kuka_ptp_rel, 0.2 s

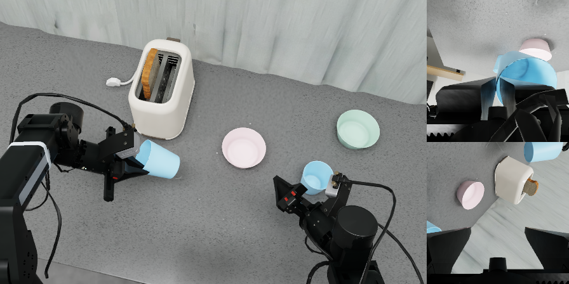R joints 6 62 22 15 -24 51, 319 -147 231, 76 49 -43, 8 58 81, 84. L joints 7 106 73 -58 54 82, 340 153 204, 5 -80 -60, 96 20 -18, 4. Camera 64 -4 991, 41 2 -91, 9 -100 2

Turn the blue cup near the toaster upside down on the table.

R: PTP_REL {A1 0.16, A2 6.37, A3 2.08, A4 3.88, A5 -4.94, A6 6.14}
L: PTP_REL {A1 -3.02, A2 -1.15, A3 -7.00, A4 15.37, A5 6.65, A6 -14.25}
L: GRIP(0.0)
